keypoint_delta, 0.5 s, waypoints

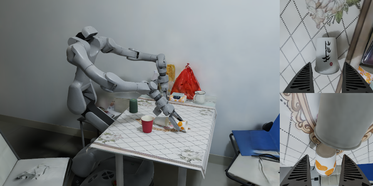R 284 830 1613, 64 73 -23, 36 -3 93, 107. L 227 830 2051, 16 99 -2, 17 0 98, 100. Camera 868, 0 34 94, 100 0 0

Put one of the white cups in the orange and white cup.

R500501501505499511494501487 L500501499495500485501500514
